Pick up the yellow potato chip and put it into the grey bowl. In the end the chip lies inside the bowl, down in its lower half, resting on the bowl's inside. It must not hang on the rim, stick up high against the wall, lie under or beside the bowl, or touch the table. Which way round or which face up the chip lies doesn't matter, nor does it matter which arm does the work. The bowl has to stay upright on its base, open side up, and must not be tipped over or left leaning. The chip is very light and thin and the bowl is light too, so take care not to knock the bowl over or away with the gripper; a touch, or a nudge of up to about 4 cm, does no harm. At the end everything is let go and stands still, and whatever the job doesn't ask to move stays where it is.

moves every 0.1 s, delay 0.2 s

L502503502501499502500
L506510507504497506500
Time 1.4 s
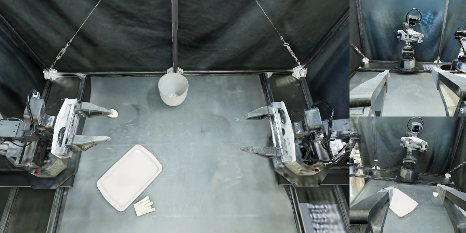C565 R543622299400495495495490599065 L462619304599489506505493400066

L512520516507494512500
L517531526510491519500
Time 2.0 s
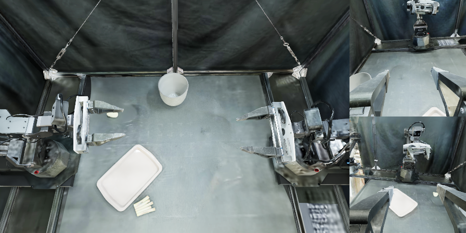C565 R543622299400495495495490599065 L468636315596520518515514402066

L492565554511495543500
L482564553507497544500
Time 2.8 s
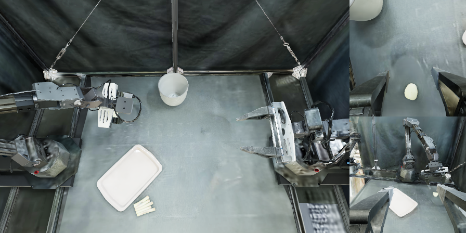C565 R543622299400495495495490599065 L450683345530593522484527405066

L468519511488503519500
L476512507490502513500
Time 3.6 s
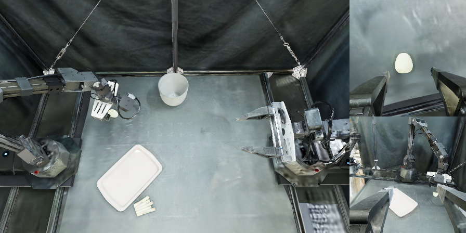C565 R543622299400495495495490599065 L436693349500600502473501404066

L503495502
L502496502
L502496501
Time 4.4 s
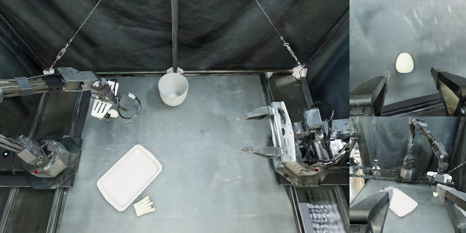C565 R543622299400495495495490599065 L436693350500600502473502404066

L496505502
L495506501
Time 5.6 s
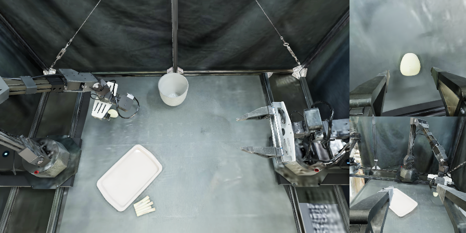C565 R543622299400495495495490599065 L434699352502600503473503404066

L498508498
L498507498
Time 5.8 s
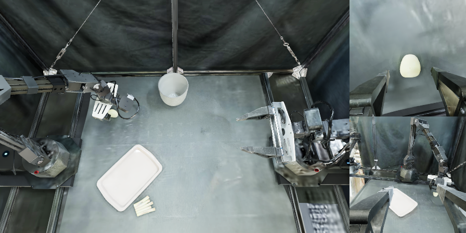C565 R543622299400495495495490599065 L434701352502600503473503404066

L498508498
L498508498
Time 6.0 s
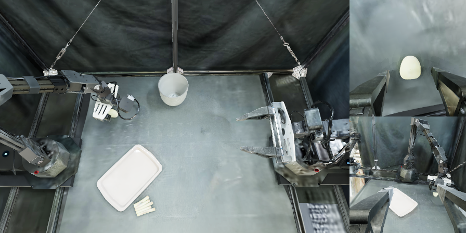C565 R543622299400495495495490599065 L434702352502600503473503404066

L498507498
L498507498
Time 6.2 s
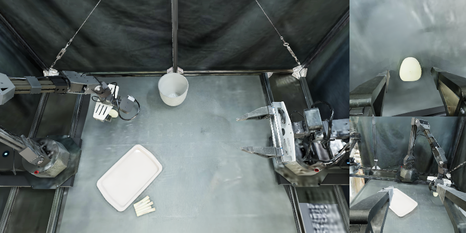C565 R543622299400495495495490599065 L434703352502600503473503404066

L498508499
L498507498
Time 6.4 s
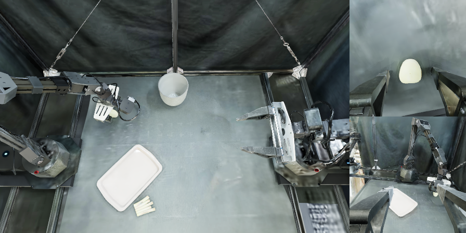C565 R543622299400495495495490599065 L434705352502600503473503404066

L500500500
L500500500
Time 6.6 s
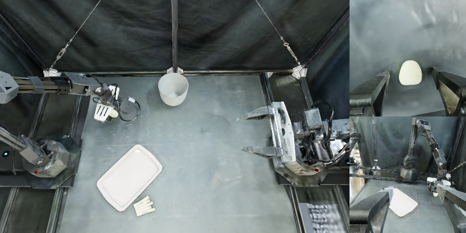C565 R543622299400495495495490599065 L434705352502600503473503404066

L500500499
L499499499
L499498499
L500497500
L500497499
L500496500
L501496501
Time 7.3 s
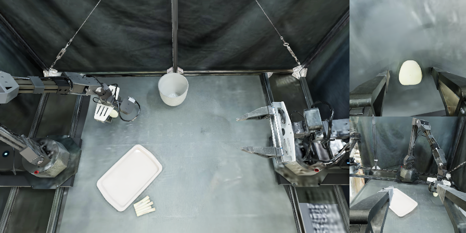C565 R543622299400495495495490599065 L434705352501600502473503404066

L501497501
L501497501
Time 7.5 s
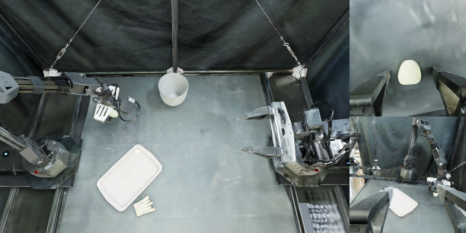C565 R543622299400495495495490599065 L434705352501600502473502404066

L501499501501500499494
L502502501501500499494
L502501501501500499488
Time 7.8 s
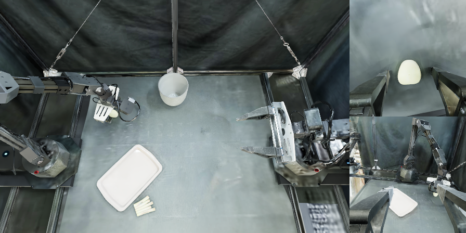C565 R543622299400495495495490599065 L434705352501600502473502404064

L500501500500500500488
L501500500500500499488
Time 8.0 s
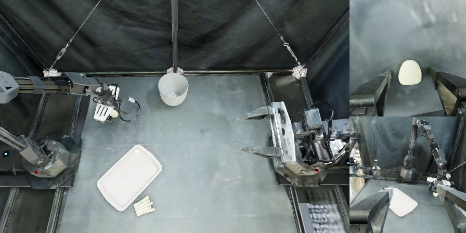C565 R543622299400495495495490599065 L434705352501600502473503404060

L500500500500500500488
L501500500501500500488
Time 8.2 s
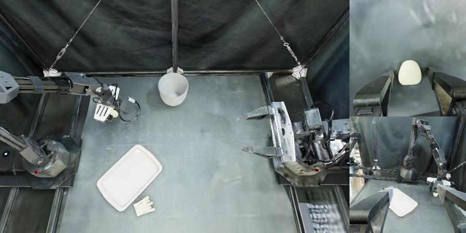C565 R543622299400495495495490599065 L434705352501600502473502404049

L501500500501499499488
L501500500501499499488
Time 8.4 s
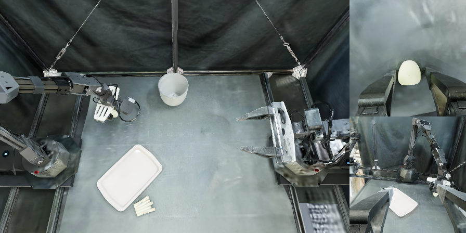C565 R543622299400495495495490599065 L434705351501600502472502404041

L501500499500499499488
L500500500500499500488
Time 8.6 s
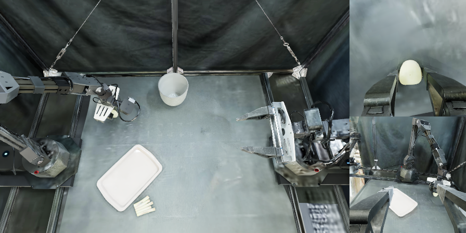C565 R543622299400495495495490599065 L434705352501600503472503404033

L500500499500500500494
L500500499500500500494
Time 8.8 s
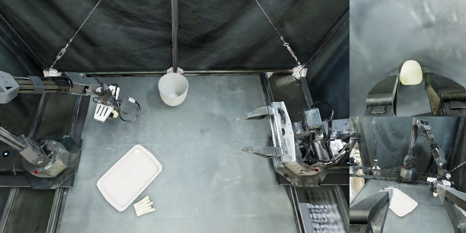C565 R543622299400495495495490599065 L434705352501600503472503404033

L504491500500497500494
L508481501500495500504
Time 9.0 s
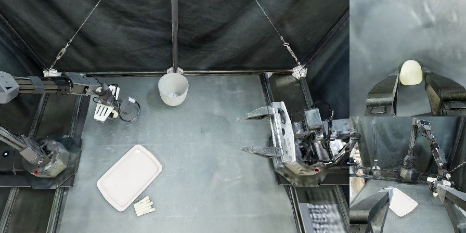C565 R543622299400495495495490599065 L434705352501600503472503404033

L520464505500492499500
L531450507501489498500
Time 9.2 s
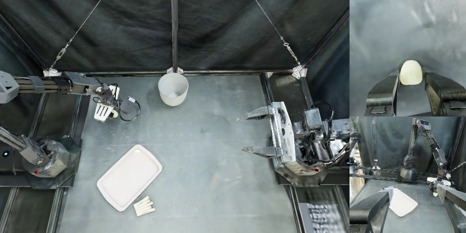C565 R543622299400495495495490599065 L434704352500600502474502403033

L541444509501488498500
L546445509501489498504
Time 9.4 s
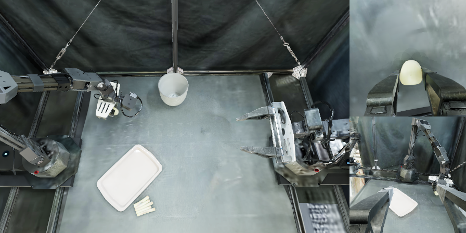C565 R543622299400495495495490599065 L438697354500600501482501402029

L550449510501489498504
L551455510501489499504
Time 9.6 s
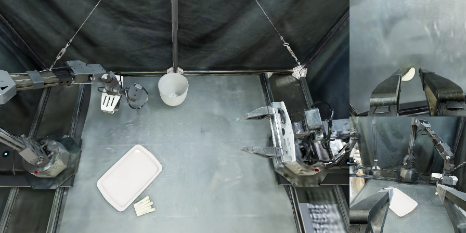C565 R543622299400495495495490599065 L443690356500600502488502401026

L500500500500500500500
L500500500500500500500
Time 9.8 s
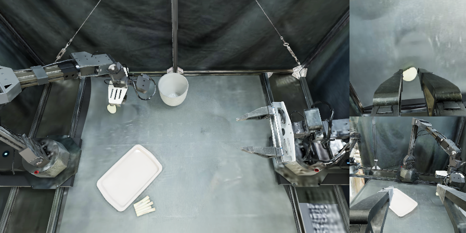C565 R543622299400495495495490599065 L453680359499600502497502400021

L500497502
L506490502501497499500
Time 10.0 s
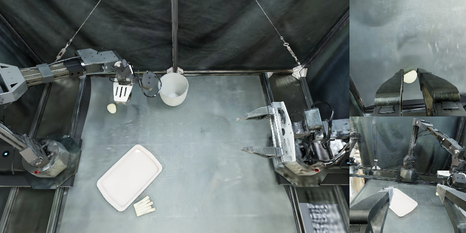C565 R543622299400495495495490599065 L452683358499600501495501400020

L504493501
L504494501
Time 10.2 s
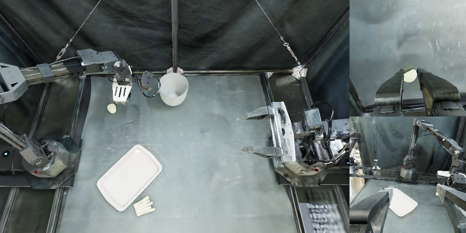C565 R543622299400495495495490599065 L453682359498600501496501400020

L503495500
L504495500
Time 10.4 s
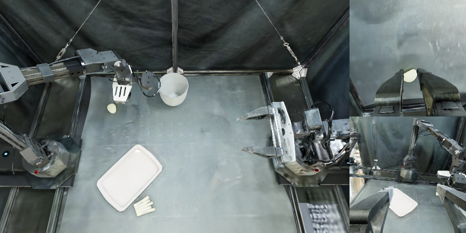C565 R543622299400495495495490599065 L453682359498600501497501400020

L502493500501504498540
L500493501501508498540
L496494500501515498532
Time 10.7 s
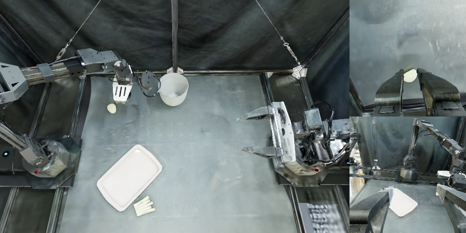C565 R543622299400495495495490599065 L453682359498600501496501400033

L492495500501518497513
L486498500501519497500
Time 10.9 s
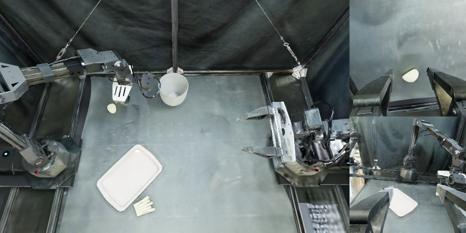C565 R543622299400495495495490599065 L453682359498600501486501401061

L484501501501519498500
L481505500501519498500
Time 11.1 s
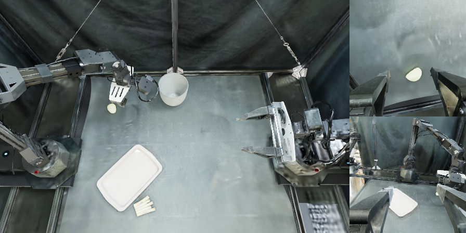C565 R543622299400495495495490599065 L451683359499600501473501404065

L481507500501519498500
L479508501502519498500
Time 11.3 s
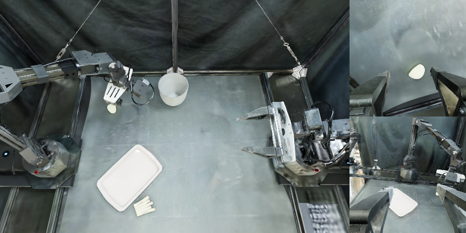C565 R543622299400495495495490599065 L448684359500600501461501408065

L479508501502519498500
L486504500501512498500
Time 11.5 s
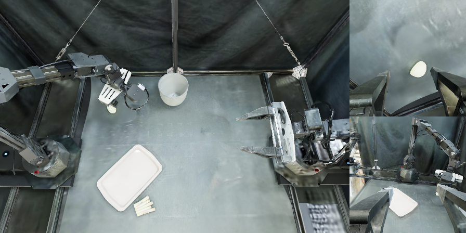C565 R543622299400495495495490599065 L444687358500600501449501414065

L488504500501510498500
L488503499501511498500
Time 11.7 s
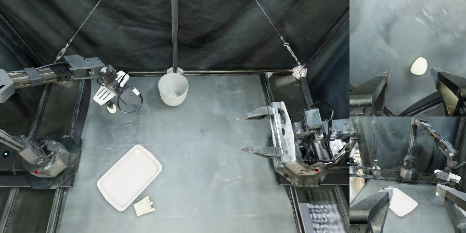C565 R543622299400495495495490599065 L441688359501600501441502420065

L487504500501510498500
L490501500500507498500
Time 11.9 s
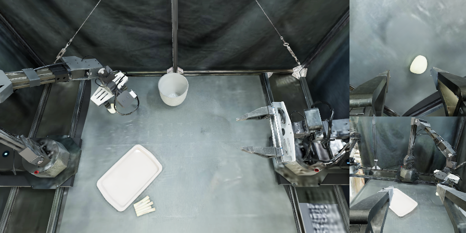C565 R543622299400495495495490599065 L440690358501600501435502424065

L492500499500506499500
L492500499501506499500
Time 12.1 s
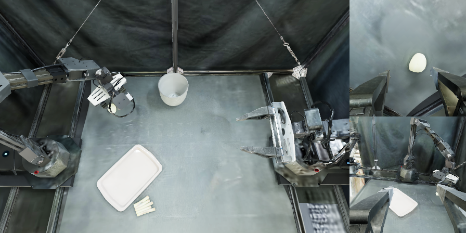C565 R543622299400495495495490599065 L438691359502600501430502428065

L492501498501507499500
L491501499501507498500
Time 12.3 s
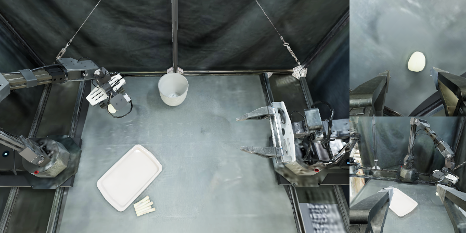C565 R543622299400495495495490599065 L437692358502600501427502431065

L490501499500507499500
L493500499500504499500
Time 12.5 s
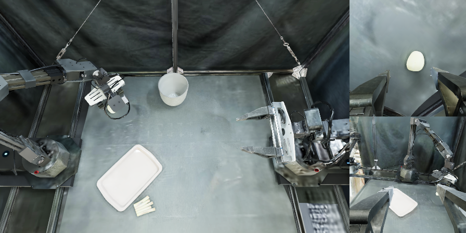C565 R543622299400495495495490599065 L435692358502600501424503435065

L497497499
L498497498
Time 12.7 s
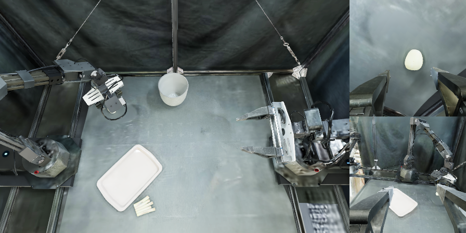C565 R543622299400495495495490599065 L434693359502600501421502438065

L499497498
L499497498
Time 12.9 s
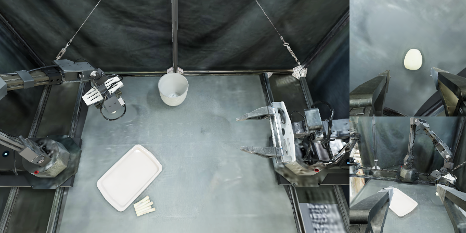C565 R543622299400495495495490599065 L434693359502600501421503439065

L499497498
L499497498
L499497498
L499497499
L499496499
L499496498
L499497498
L499496499
L499497498
L498499498
L496501498
L496502497
L495503497
